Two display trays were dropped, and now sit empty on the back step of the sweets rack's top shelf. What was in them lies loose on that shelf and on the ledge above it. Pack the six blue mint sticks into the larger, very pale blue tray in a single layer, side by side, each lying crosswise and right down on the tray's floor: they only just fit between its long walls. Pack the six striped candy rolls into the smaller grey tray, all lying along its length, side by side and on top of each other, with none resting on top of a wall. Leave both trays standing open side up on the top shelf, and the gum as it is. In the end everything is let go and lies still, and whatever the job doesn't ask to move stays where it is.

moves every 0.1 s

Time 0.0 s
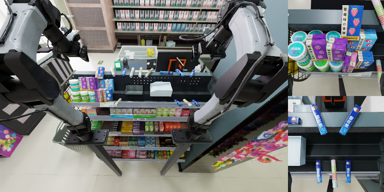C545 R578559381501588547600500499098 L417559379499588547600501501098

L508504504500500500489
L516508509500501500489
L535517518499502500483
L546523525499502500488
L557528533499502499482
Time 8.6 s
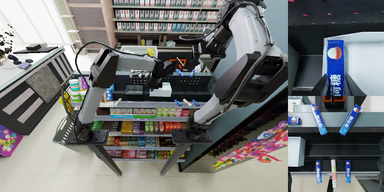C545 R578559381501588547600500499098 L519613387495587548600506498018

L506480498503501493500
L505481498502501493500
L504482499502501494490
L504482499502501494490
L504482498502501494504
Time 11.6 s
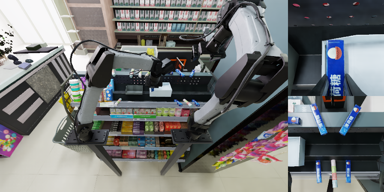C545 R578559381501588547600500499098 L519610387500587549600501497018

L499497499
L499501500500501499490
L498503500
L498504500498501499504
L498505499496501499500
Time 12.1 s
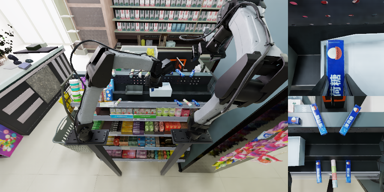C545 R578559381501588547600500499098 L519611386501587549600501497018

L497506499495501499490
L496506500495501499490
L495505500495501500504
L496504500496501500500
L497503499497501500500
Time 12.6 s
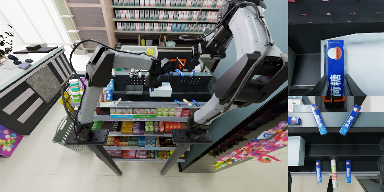C545 R578559381501588547600500499098 L519612387502589546600499496018

L498503499498501500490
L498502500
L498502500498500501504
L498502500
L498502500499500501490
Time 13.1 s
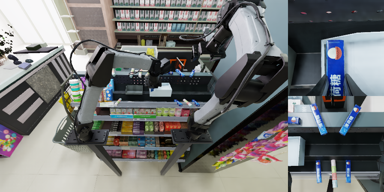C545 R578559381501588547600500499098 L519612386502590544600500496018

hold
L500500500500500500504
hold
L500500500500500500514
L500500500500500500507
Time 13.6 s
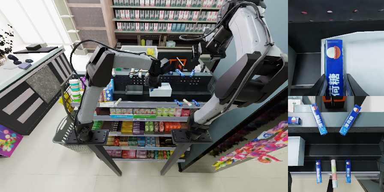C545 R578559381501588547600500499098 L518612386502590544600500496025

hold
hold
hold
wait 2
L500490500
L500481501
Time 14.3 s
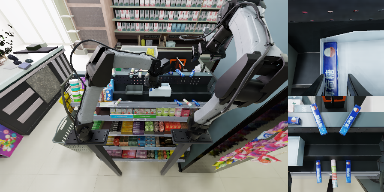C545 R578559381501588547600500499098 L518611386502590544600500496026

L493471501
L485466501
L464460504498500502500
L450446508498501501500
L440436518499502499508
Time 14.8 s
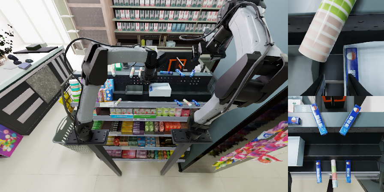C545 R578559381501588547600500499098 L508602390498591541600503497027

L436434524500504497508
L438446527500506498514
L442459526499508498510
L457471519499509499506
L469477513499508499500
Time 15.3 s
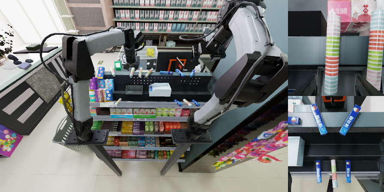C545 R578559381501588547600500499098 L483587404499592539600502497042

L487480503501508498500
L498483498502506497500
L503486495502505498500
L503486495503503497500
L503486496503502497500
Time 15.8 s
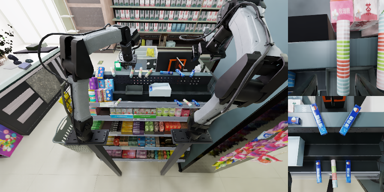C545 R578559381501588547600500499098 L480586405501593537600502492042

L503486497503501497500
L502487498503501498500
L502490499503501498500
L502494499
L502498500
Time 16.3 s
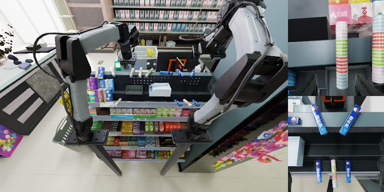C545 R578559381501588547600500499098 L480582404503592540600500492042

L502501500
L502503501
L502503501
L501503500
L500504500
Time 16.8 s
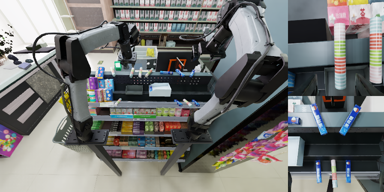C545 R578559381501588547600500499098 L481582404504591541600499491042

L500504500
L499503500
L499502500
L500502500
L500502500
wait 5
L502510502
L504519505
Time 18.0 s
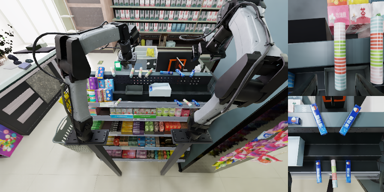C545 R578559381501588547600500499098 L481583404504592540600500491042

L506527508
L508529511
L508527513
L507525514
L505520513
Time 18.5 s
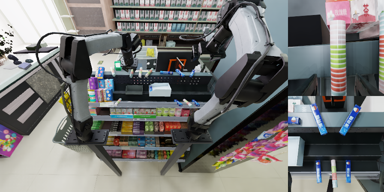C545 R578559381501588547600500499098 L482593406503592539600500491042

L504515511
L502512509
L501511508
L500510506
L500509505
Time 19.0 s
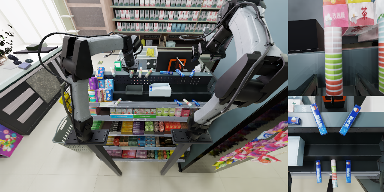C545 R578559381501588547600500499098 L484595408505591541600499491042

L499508504
L499508503
L499508503498500501487
L499508503498500501487
L499507502498500501493
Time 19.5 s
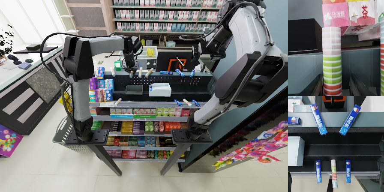C545 R578559381501588547600500499098 L484597409504592540600500490030

L499502502
hold
hold
L499500501500499500480
L499500501500499500480
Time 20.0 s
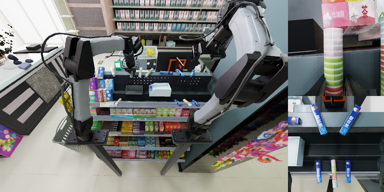C545 R578559381501588547600500499098 L484597409504592540600500490019

L498500500500499500488
L498500500500500500493
L498500500500499500493
L499500500500500500493
L496487509500500500483
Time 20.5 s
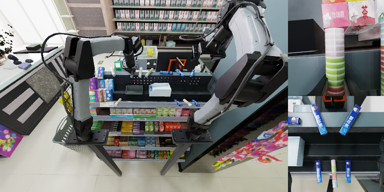C545 R578559381501588547600500499098 L484597409504592539600500490017

L493474519
L498469506502507501490
L505471483504515502490
L510478460506532504490
L515474452510545503490
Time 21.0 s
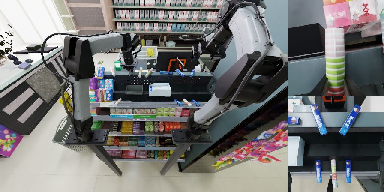C545 R578559381501588547600500499098 L482593407505593537597504476017

L519464453516558499490
L524459458520567495490
L529474459520571494490
L531491459519573494490
L531511467516568495490
